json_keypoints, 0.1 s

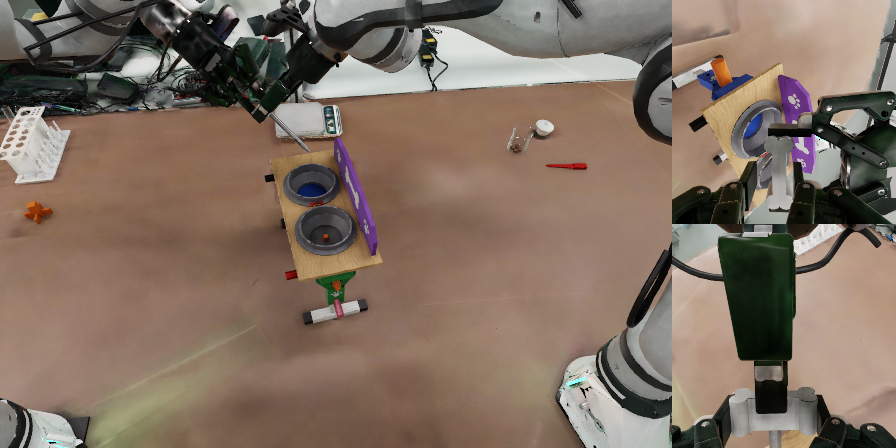R 501 70 334, 1 67 -74, 90 -33 -28, 66. L 511 86 348, -44 -66 -61, -1 -68 74, 34. Camera -202 3 857, 62 -6 -79, -10 -99 0
{"right": {"points": [498.9, -10.2, 423.6, 462.0, 84.6, 346.7, 539.4, 55.8, 322.3]}, "left": {"points": [563.0, 164.6, 422.1, 510.2, 67.4, 368.3, 511.0, 104.0, 328.6]}}

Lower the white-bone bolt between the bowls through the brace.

{"right": {"points": [499.2, -10.5, 423.5, 480.1, 77.7, 341.0, 521.6, 62.3, 327.9]}, "left": {"points": [561.1, 159.0, 422.3, 508.1, 61.8, 368.8, 509.4, 97.6, 329.2]}}
